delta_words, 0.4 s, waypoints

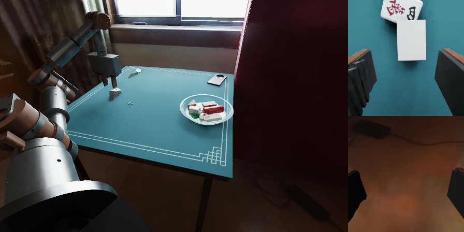R 728 803 60, 48 69 54, 77 -3 -64, 72. L -327 364 771, 0 100 0, 92 0 -38, 47. Base. Head 41 37. Camera 439, -1 59 80, 100 1 0

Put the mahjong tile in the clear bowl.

R away 1 tipaway 0 L right 9 down 12 away 1 cw 1 open 1 B500500500 E498499
